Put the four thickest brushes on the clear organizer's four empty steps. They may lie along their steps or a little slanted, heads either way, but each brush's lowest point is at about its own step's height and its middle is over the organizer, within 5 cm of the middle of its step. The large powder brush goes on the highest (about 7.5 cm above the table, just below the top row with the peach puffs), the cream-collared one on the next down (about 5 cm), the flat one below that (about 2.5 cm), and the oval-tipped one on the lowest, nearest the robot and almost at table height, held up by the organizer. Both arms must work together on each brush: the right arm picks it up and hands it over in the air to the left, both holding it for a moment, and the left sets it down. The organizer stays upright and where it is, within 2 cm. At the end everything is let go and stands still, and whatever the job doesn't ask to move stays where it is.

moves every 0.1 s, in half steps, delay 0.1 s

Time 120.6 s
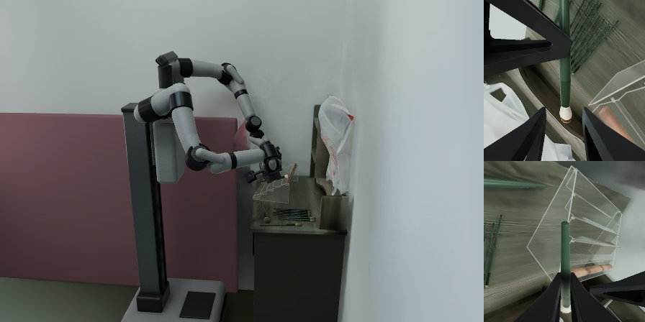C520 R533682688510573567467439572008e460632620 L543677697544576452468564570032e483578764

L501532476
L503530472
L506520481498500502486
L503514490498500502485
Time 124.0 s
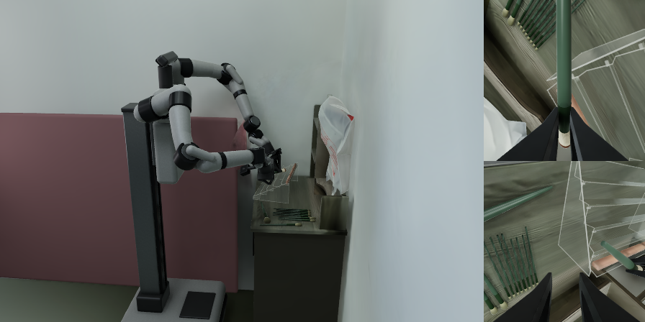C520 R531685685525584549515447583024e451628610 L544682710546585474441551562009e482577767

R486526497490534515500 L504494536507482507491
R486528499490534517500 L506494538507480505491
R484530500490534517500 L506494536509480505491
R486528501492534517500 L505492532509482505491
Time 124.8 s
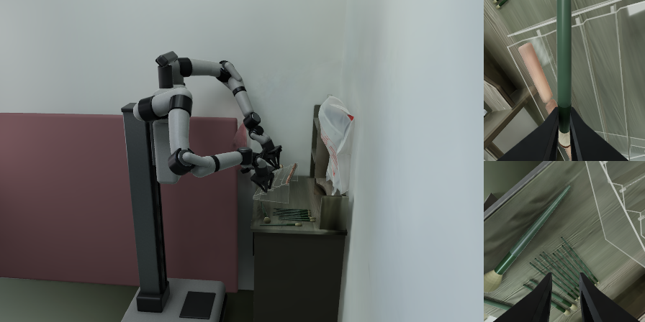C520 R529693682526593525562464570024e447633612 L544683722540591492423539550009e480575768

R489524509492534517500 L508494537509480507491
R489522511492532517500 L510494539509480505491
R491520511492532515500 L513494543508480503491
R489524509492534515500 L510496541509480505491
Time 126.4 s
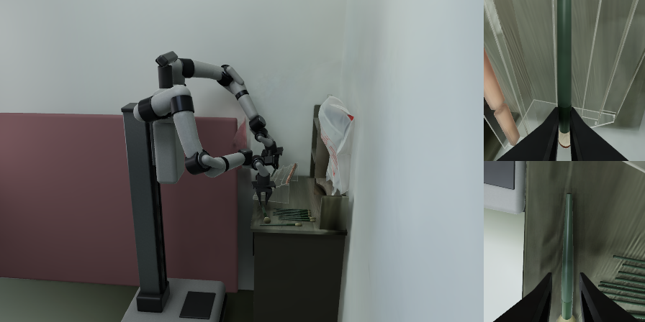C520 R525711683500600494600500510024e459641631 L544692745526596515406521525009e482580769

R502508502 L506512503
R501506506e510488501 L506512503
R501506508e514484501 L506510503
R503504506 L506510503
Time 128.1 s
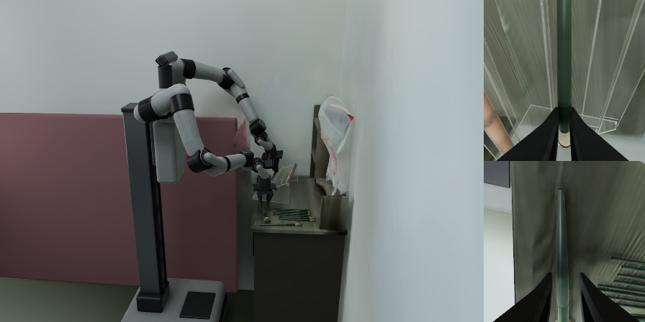C520 R526713683501600493600500509022e461639632 L545696746527595515406522526009e483584768

R492510503 L498528498
R496518498 L498532498
R496518500 L498526498
R496518500e504496504 L496522498
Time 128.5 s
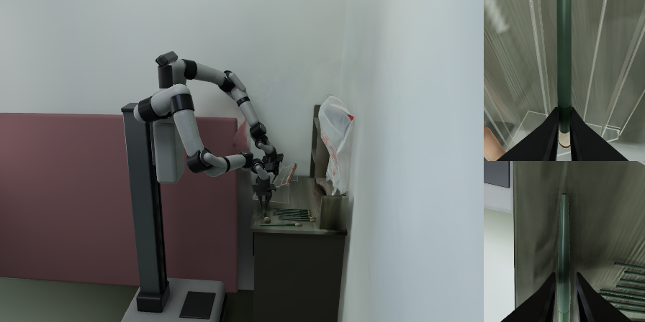C520 R525715683501600493599499510018e461639632 L545701746527595515406522526009e484587767

R498510502e508492501 L498514498
R500504500 L500510500
R502500500500500498482 L500504498498500500514
R500500498498500498482 L500502500498500500506
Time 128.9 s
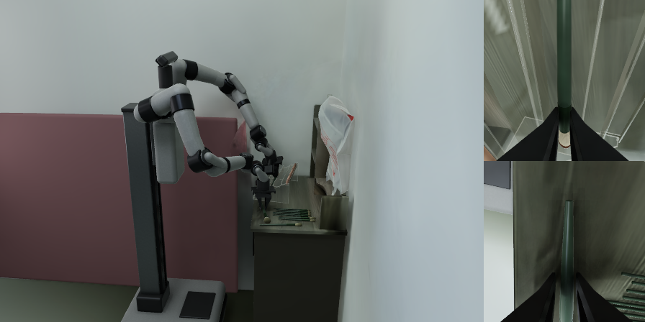C520 R525717683501600494599499510011e461639632 L544703745527595515406522526010e485589767

R498500498498500500491 L498500502500500500505
R498500498498500500491
R500500498500500500491
hold
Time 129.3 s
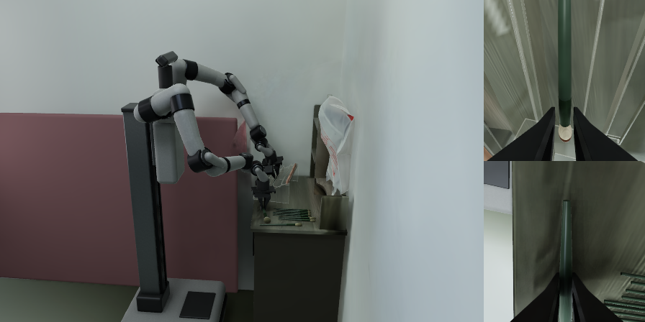C520 R525717684502600494599499511011e461638632 L545703745527595514406522526016e484588767

R500486498 L496480502
R500472498 L496460504
R504460498502496498491 L496450498
R503458494504492498491 L498450500
R501466492508480495491 L493456487500508498516
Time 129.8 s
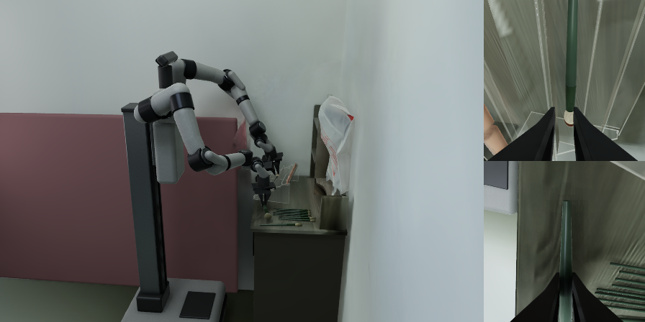C520 R525711684504600495599497513011e461636629 L544696743528595513407524527016e483584768

R501470494511468493491e487470455 L495456472496516496516
R503474492511466491491e485470453 L499462468493522495510
R511472489511468487491 L502468466493522493500
R510474495513466489491 L501476468493522493500
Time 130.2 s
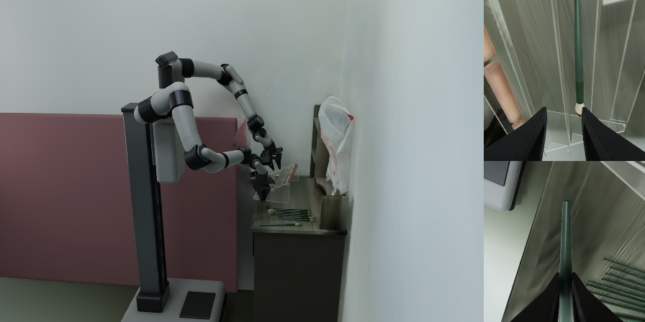C520 R524706685507600503594492533011e459632623 L544690738532595507411527536031e481579769

R507476493515466490491 L498478466493524493500
R509476491513468489491 L501480468493524493500
R509476493513468489491 L501482470493522493500
R508476497515466488491 L501484470493522493500
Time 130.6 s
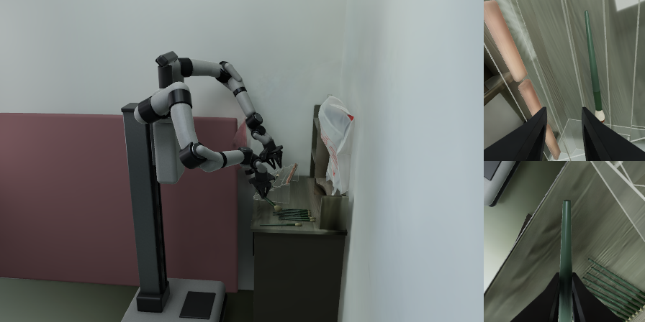C520 R525702685512598517581481556011e456628616 L545685731538592495420535549031e480576770

R512476497515466488491 L499486468493524493500
R511478493513468489491 L501486468493524493500
R510478495513468489491 L501488468493522495500
R509480493513468489491 L501488470493522495500
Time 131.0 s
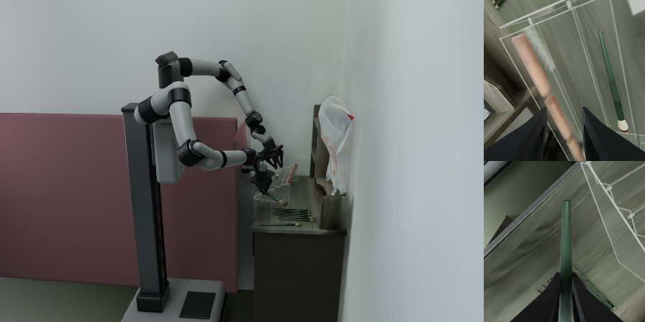C520 R526697687513594531563468571011e455624613 L545683724540590484431542559031e479575770

R512478495513468491491 L503488472493522493500
R514478497513468491491 L507488475493522491500
R514476501515466488491 L507490473493522493500
R515476505515466488491 L505492471495522492500
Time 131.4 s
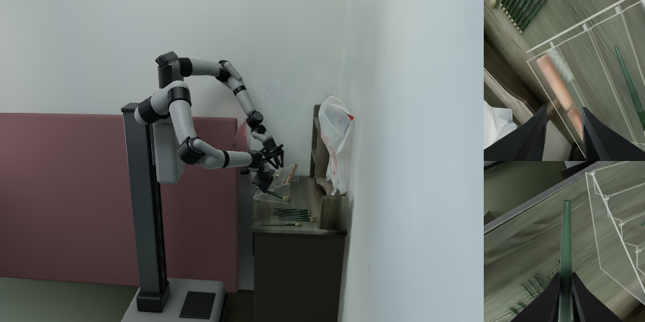C520 R527695685510591541546460579011e456622612 L546680718542587474442548565031e479575770

R515474506515466488491 L505492467493522493500
R517474506515466488491 L504492463493524493500
R515474508515466488491e523512524 L505492467493522493500
R515474510515466488491e525516528 L504494461493522495500
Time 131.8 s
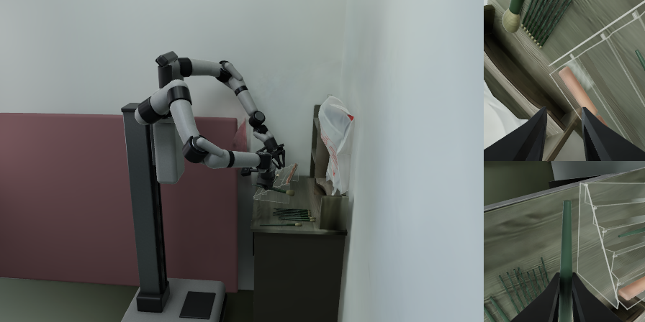C520 R529690686504585552519448583011e461623616 L548678712542583462457555572031e481576768

R513474513517466488491 L504494457493522495500
R507482511515466490491 L506494457493522493500
R509480511515470492491 L504496461493520495500
R507482513512478495491 L501500472494514497500
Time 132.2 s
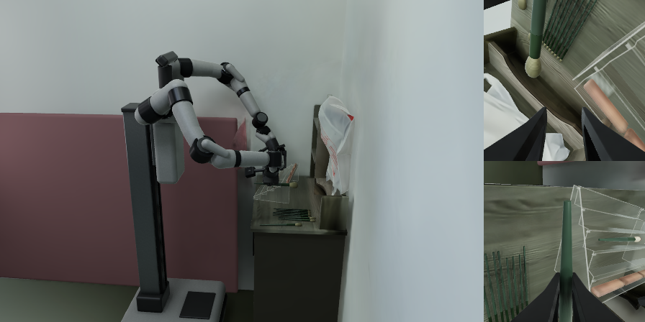C520 R531687686499580559499441580011e465625621 L549677705539579454469559575031e482577766

R501486512510484497491 L501500476496510498500
R499490508508486497491 L500502478498508498500
R500492504506490497491e513490511 L502500478498508498500
R499494506506492499491e513480505 L502498482498506498500
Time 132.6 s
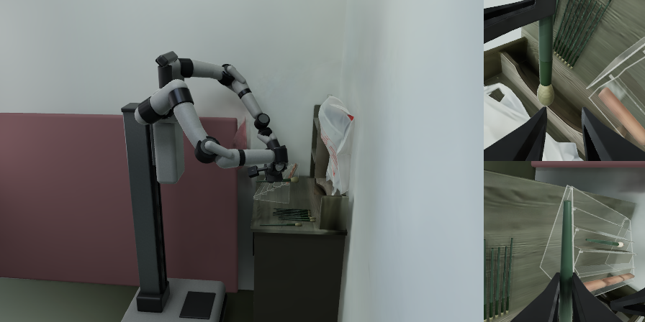C520 R532684688494577564487436576011e469626626 L549677700537577448477562575031e484579764

R502492502502492498491 L503500486498504498500
R512486495502494496491 L501500486498504498500
R504484502504492498491 L501500488498506500500
R502488504506494499491e510480503 L501500488498506500500
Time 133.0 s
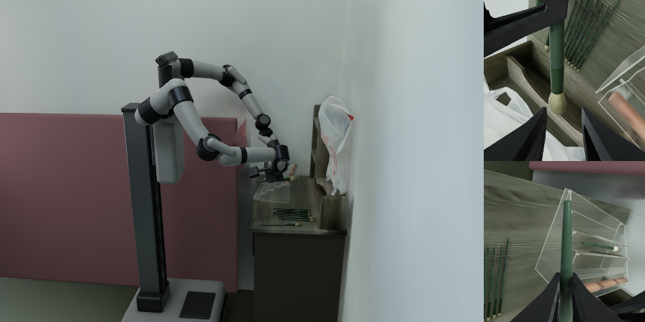C520 R533683688492576564483436575011e470624627 L549677698537576447479562575031e484579763

R500492502504496500491e510474499 L503498490
R504494498 L499500492
R509492491 L497500494
R505496491 L500502498
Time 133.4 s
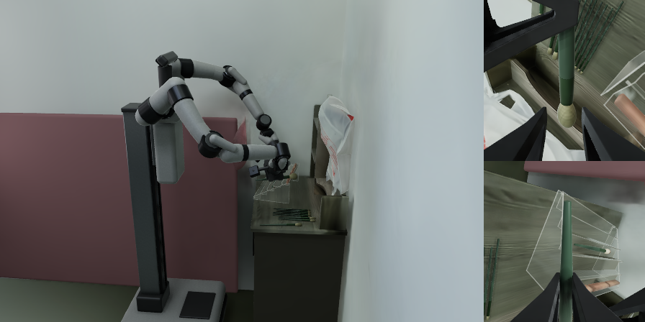C520 R532682689490575566481434572011e472622628 L550676697536576446481563575031e485580762

R503498494 L500502498
R503498494
R504498496
R502498498
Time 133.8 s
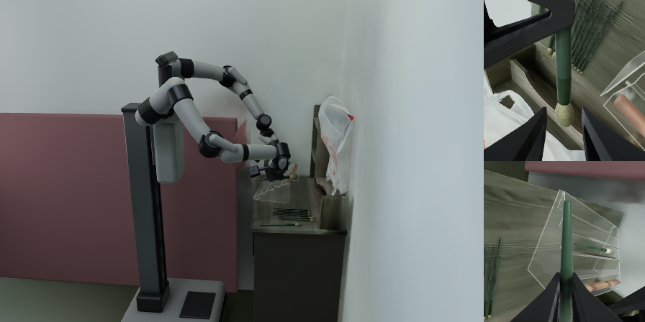C520 R532682689490575565481434573011e472622628 L550677697536576446481563575031e485580762

hold
hold
hold
hold
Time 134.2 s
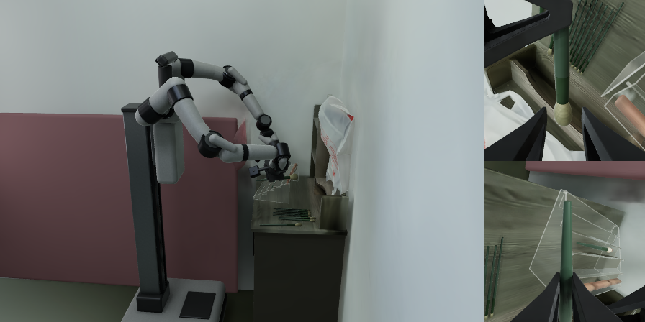C520 R532682688490575565481434573011e472622627 L550677697536576446481563575031e485581762

L503510488
L505522475498502504500
L503530470
Re506484499 L501532474
Re506480499 L498526484502500500490
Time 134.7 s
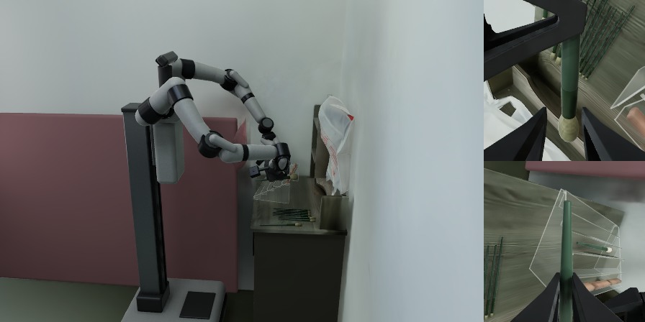C520 R533682688491575565481434573011e472621627 L551681692534575444481564574031e487584759

L503516490502498500490
L504506498502498500473
L504504504502498500479
L502500502500498498488
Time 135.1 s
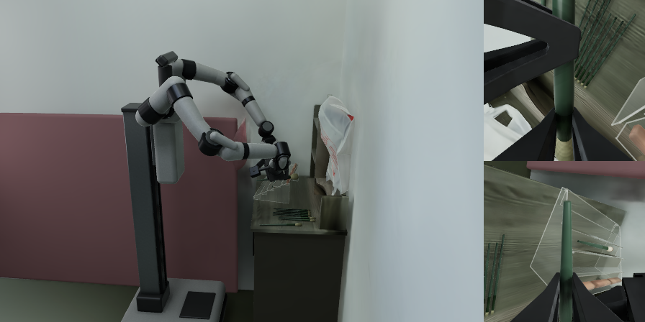C520 R533682688491576565480435573011e472619627 L551683690533576444480564575013e488587758

L504500502500498498488
L504500504502498500488
L504500504
L504498502
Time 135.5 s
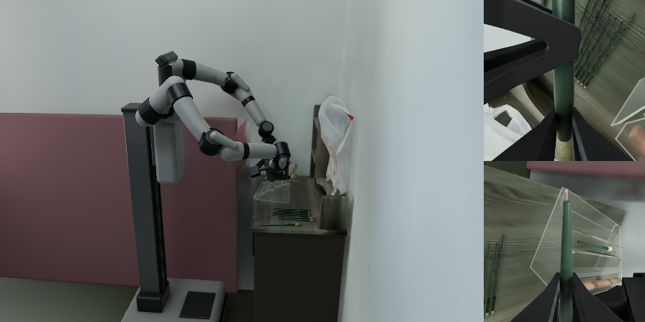C520 R533682688491575565481435573011e472619627 L550683690533576444480564575013e488587758

L504498502
L504498502
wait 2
R500498500500498500514
R500498500500498500513
R500498500500500500511
L496500498
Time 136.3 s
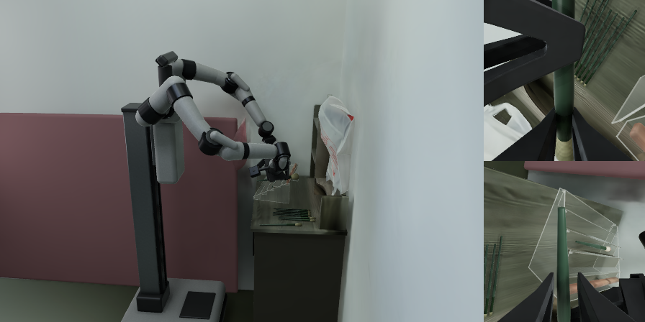C520 R533682688490574566481433572022e472619627 L551683690534576445480563575013e488587758

R502504498 L496500498
R502504496 L496502498
R500478500 L496496521502496502490
R500454502 L499488544504490504490
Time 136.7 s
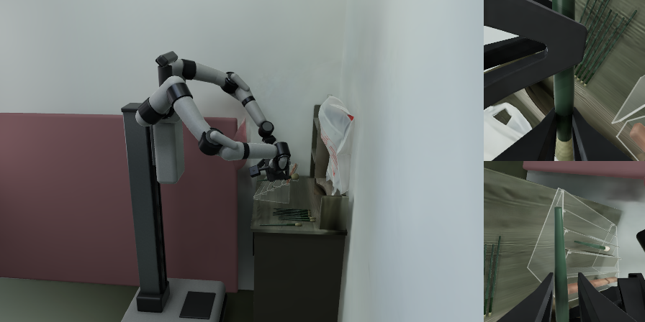C520 R532681688490575566482434573022e472618626 L551683691534576445479563574013e487585759

R506460477496500496500 L503482564509476507490
R509484451493502495500 L508480576513466509490
R503516431485506494500 L503482566513468509490
R500528426481510490500e474474459 L502484560513470509490
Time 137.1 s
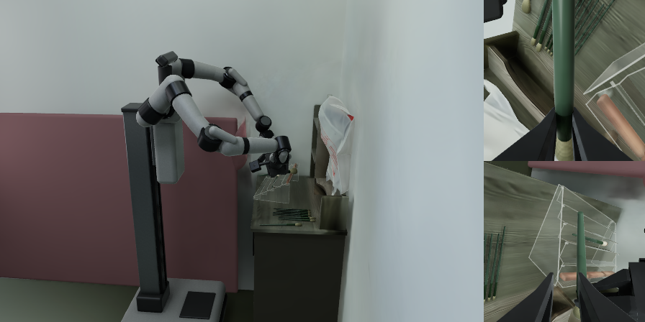C520 R534676682493578563480437575022e471614623 L552680703539582457461557572013e484580763

R503524447485508490500e481476470 L502490542509478505490
R501524448481508490500 L500490540509476507490
R510520447478512484500 L497492549511470509490
R504532439474512483500 L500488556513468511490
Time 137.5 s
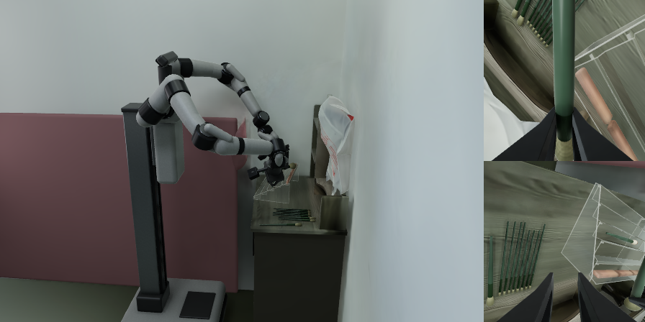C520 R534681673502585553480448583022e467611617 L552678710541586468446551568013e482576766

R499538438474512485500 L502486558513466511490
R500540442474512485500 L502488556513464511490
R496544446474512487500 L499488552513466511490
R495548448474512487500 L500490554513466511490
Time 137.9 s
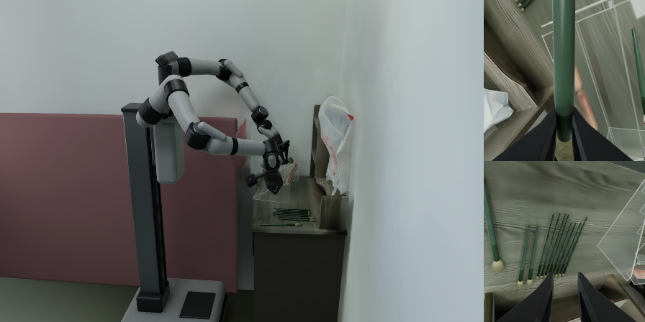C520 R535688661518592535483468593022e461609611 L552676723538592488425538554013e480572767

R496548446474512485500 L500490558513466509490
R496554446474512485500 L500494558513466509490
R494558446474512487500 L502496560513466511490
R494568458477512488500 L504512562511470509490
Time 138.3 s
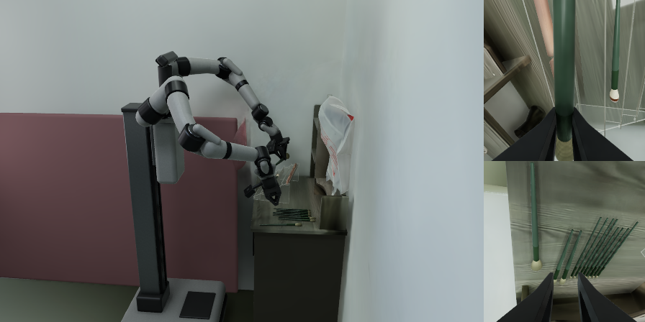C520 R536696652530594518487485598022e457610608 L552676733532595504413529539013e479571767

R495568468479510488500e482544502 L509522563509476505490
R492558481485508492500e486540503 L503526548507482505490
R492540497496504496500 L495538527505490506490
R500524500 L499538512
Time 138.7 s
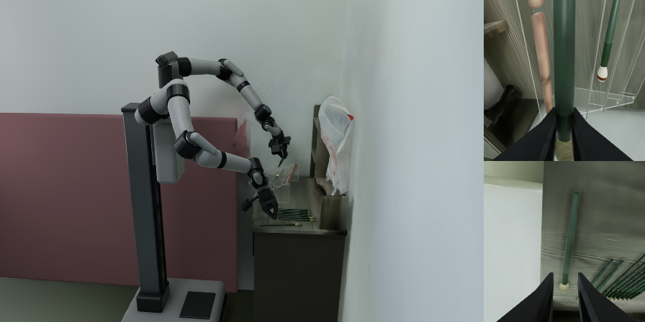C520 R534709646537593503493499600022e454616608 L553679745527595514406523526013e480574767

R503516506 L498536504
R498516504 L501530506
R499514506 L504522504
R501512506 L504518504
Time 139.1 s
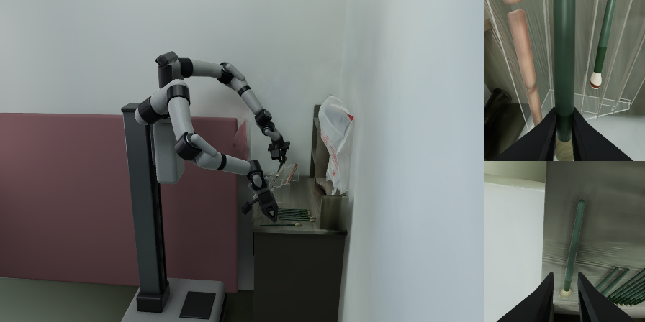C520 R535711645537593502493501600022e454618609 L552685746526596515406521526013e482577767

R499510508 L504514502
R501508508 L504512500
R501508506 L506512499
R501508506 L506512499
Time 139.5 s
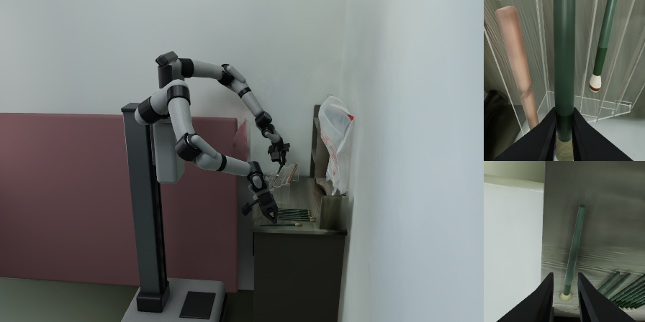C520 R535712645537593502493501600022e454618609 L552687747526595515406521525013e483579767

R501508506 L504512500
R501508506 L502510500
R501506506 L504504498
R501502506 L504502498
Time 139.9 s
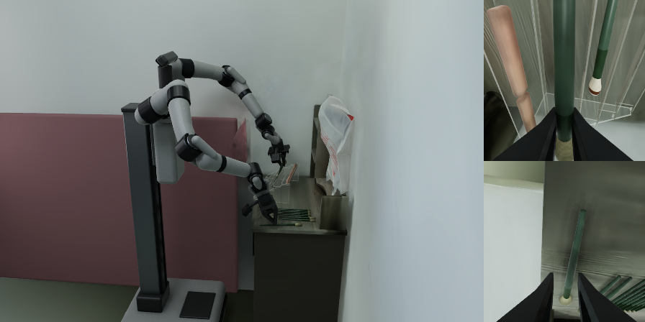C520 R535713645537593502493501600022e455619610 L552689747526595515406521525013e483580766

R501502506 L504500498
R501502506 L504500496
R500502504 L504500496
L502502498
L502502498
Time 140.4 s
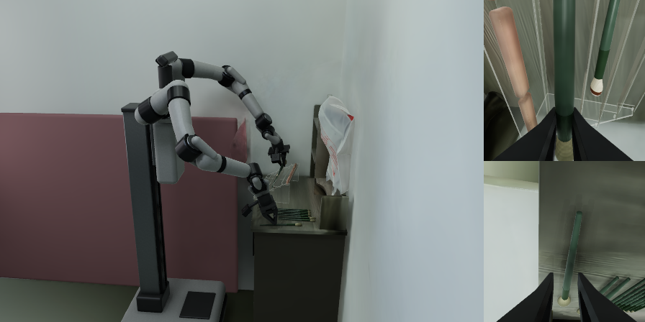C520 R535713646537593503493500600022e455619610 L553689747526595515406522526013e483580766

hold
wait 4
R502504504500506502494 L502512500
R503508508500512502494 L506524499
R503514508500510500500 L502534498
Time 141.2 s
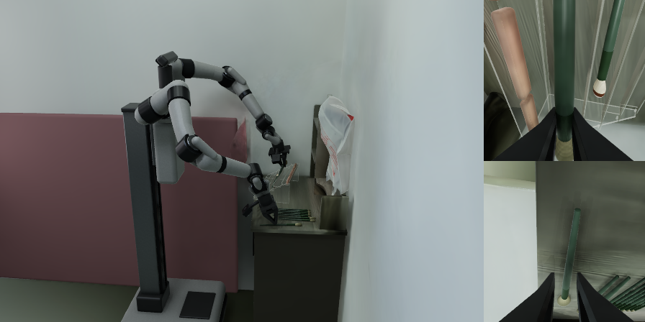C520 R536713646538593503495499600018e455620610 L554690747527595515406523526013e484581766

R496518504 L496536496
R496516498 L496528496
R500510498 L498520498
R502504498 L500512500
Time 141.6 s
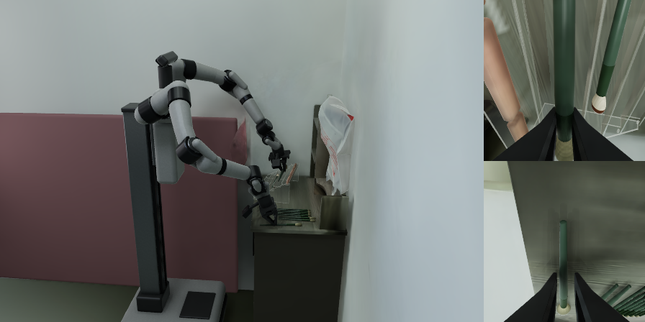C520 R535716647537593502498499600016e455622611 L553697747527595515406522526013e485586765

R500504498 L500508500
R500502498498500500484 L500504500500500500514
R500502498498500500484 L500502498500502500506
R500502498498500500494 L500502498500502500505
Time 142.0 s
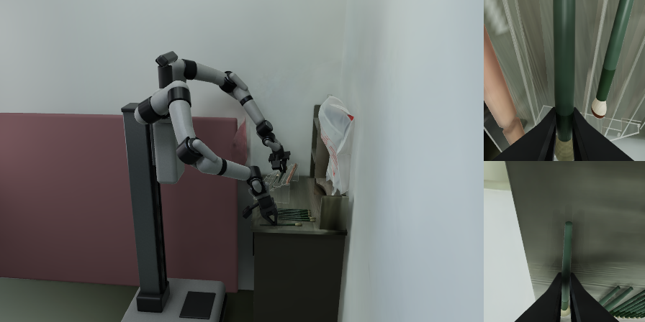C520 R536717648538593502498499600007e455622612 L553697747527595515406522527020e485587765

R500500496498500500494
R498500498500500502494
hold
R500486498 L498480500
R500472498 L496460502
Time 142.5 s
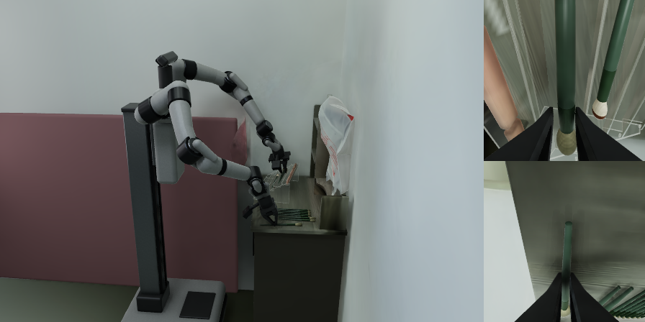C520 R536717647537593502498499600007e455622611 L553698746527595514406522527019e485586765

R498456500 L491444491498502498500
R502444500 L491436489498504496500
R501436512508492501494 L485446469495514494512
R499432524517486504494 L485454455493524491512
